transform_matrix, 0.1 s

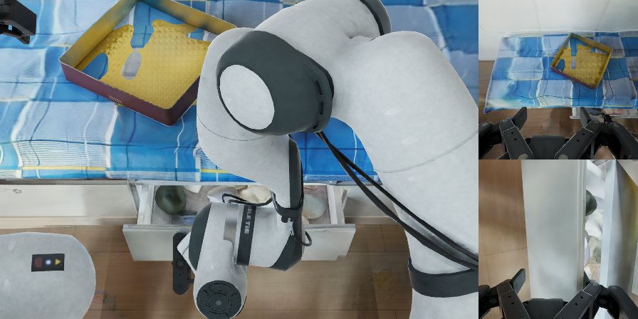R 312 32 -201, 65 1 -76, 76 0 65, 89. L 347 338 344, 48 0 -88, 0 -100 0, 89. Camera -199 -3 851, 57 1 -82, 2 -100 0
right matrix: -0.006 0.758 0.653 0.312 1.000 -0.002 0.012 0.032 0.011 0.653 -0.758 -0.201; gripper: 0.089
left matrix: 0.876 -0.002 0.483 0.347 -0.001 -1.000 -0.002 0.338 0.483 0.001 -0.876 0.344; gripper: 0.089

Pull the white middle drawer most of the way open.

right matrix: -0.014 0.830 0.557 0.257 1.000 0.012 0.008 0.034 0.000 0.557 -0.831 -0.194
